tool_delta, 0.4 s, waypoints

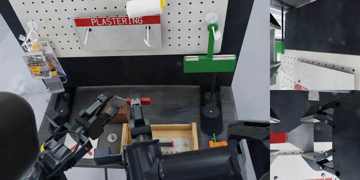R -75 645 488, -14 0 99, 0 -100 0, 50. L -144 643 499, 64 0 77, 0 -100 0, 60. Camera 883, -9 76 64, 99 12 0

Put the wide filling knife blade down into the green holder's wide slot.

R500501502500500499457 L501499500500500500488
